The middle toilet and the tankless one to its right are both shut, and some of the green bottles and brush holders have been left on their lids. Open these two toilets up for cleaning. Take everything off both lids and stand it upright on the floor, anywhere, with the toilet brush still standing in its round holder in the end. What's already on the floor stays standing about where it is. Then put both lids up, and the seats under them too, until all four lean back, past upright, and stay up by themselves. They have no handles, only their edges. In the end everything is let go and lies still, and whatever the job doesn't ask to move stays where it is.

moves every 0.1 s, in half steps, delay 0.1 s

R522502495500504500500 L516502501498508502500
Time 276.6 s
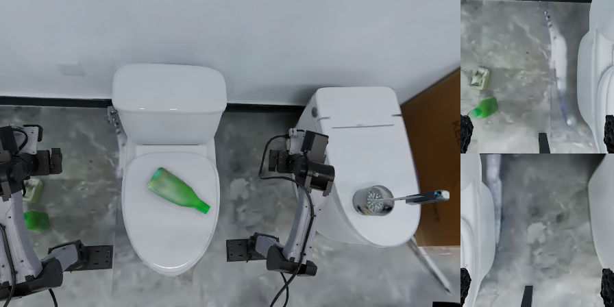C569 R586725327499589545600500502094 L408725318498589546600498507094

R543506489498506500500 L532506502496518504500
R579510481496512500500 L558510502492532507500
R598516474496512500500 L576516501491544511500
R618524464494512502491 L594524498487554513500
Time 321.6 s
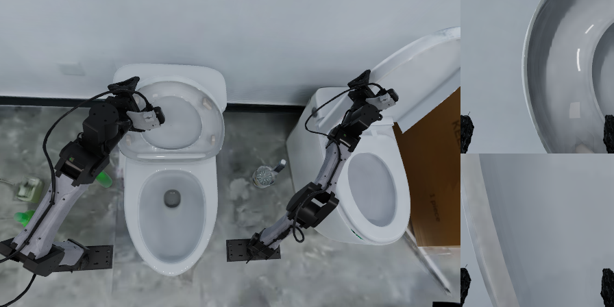C569 R660696389550488586580544459095 L477688355539528588533585459093

R459460356519502521500 L437486400508500495500
R490496352516504535500 L438500412
R518536347511506545500 L443506420
R536574349503508552500 L453510431
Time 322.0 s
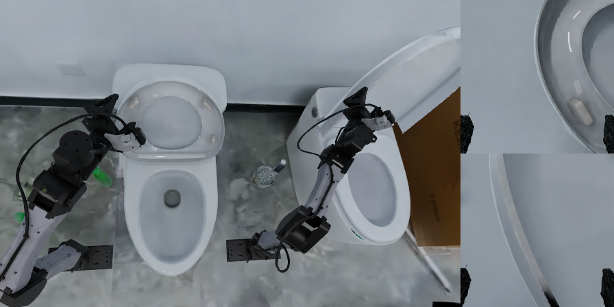C569 R652693370552487584577551461095 L467684340539522590536586463093

R535598359500504554500 L462518438
R528602368500502554500 L473524450494506502500
R522602372501502552500 L479526455494506502500
R518598373503502552500 L488524469494504502500
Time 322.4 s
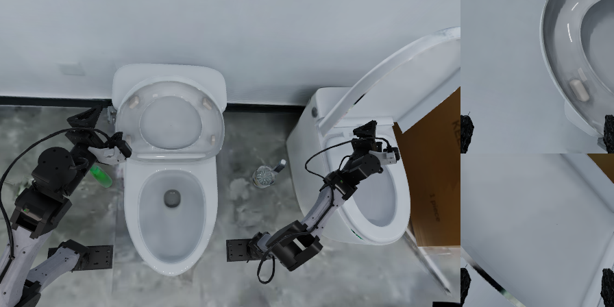C569 R663709344562503578556568453095 L459683331538519590537586466093

R514600375505502550500 L494522476494504502500
R510600375507504550500 L499520484494504502500
R504602379509504550500 L499520486494504502500
R500602382509504548500 L499518486494504502500
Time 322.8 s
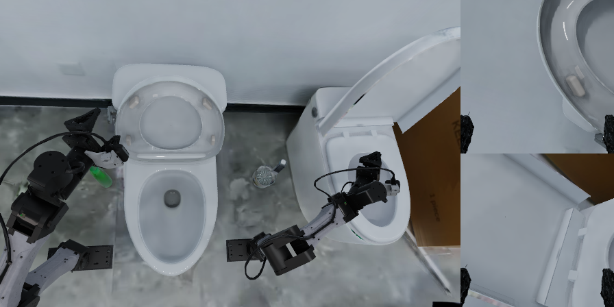C569 R669723326566517573537577449095 L458683329539520590537586465093

R496602382511506547500 L499518486494502502500
R492600384513506545500 L499516486
R489602388513506547500 L497514486
R485600399515506545500 L497514486
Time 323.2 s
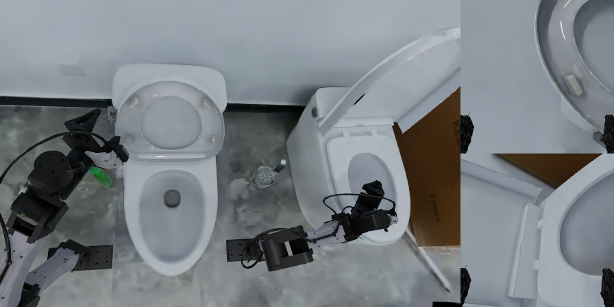C569 R675741302567532567511585448094 L458684329539521590536586464093

R484604409515506547500 L499512486
R479606423517506547500 L499512488
R475600429517506545500 L499512486
R474584444519506543500 L499512488
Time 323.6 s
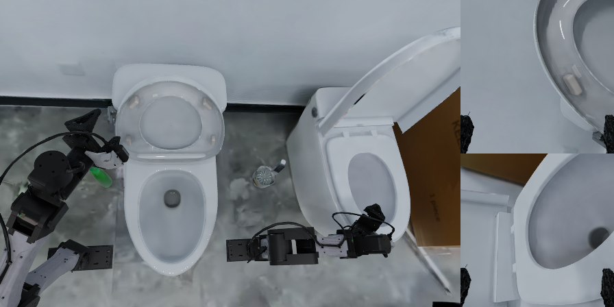C569 R677755285566542562491587452094 L458684329539521590536586464093

R473572452519506541500 L499512488
R472556472518504537500 L499512488
R475538484520504533500 L499512486
R486526503518502523500 L499512486
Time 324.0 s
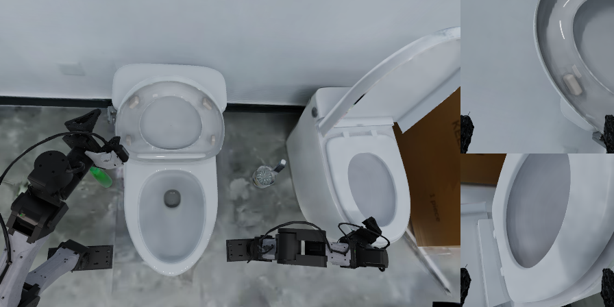C569 R677766277562550561473586457094 L458684329539521590536586464093

R497522512515500517500 L499510488
R503520518513500511500 L499508488
R509516519510500505500 L499508488
R514506523508498499500 L499508488
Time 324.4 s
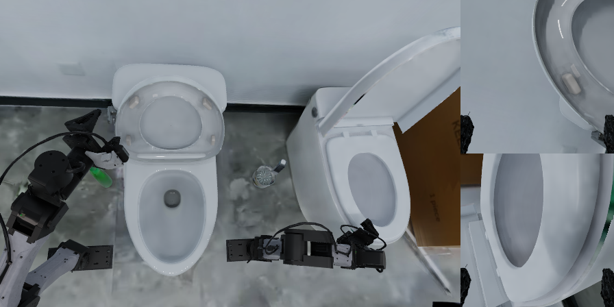C569 R676772277558554562464584460094 L458684329539522589536586464093

R515504521508500495500 L499508488
R513496513506500496500 L499508488
R510492505506502496500 L499508488
R504490502504502496500 L499508488
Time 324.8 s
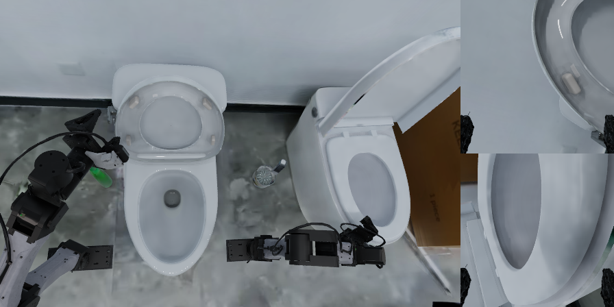C569 R678774280557553563464585461094 L458684329539522589536586463093

R504490502 L499508490
R502490502 L499506492
R500490504 L500504498
R500490504
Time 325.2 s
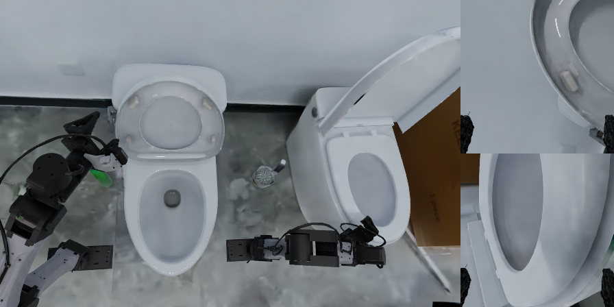C569 R678774280557553563464585461094 L457685328539522589536586463093

R500490504
R500490502
R500490502
R500490504
R500490504
R500490502
R500490502
R500490504
R500490504
R500490502
R500490502
R500490504
R500490504
R500490502
R500490502
R500490504
R500490504
R500490502
R505496508
R511500513
R515504519
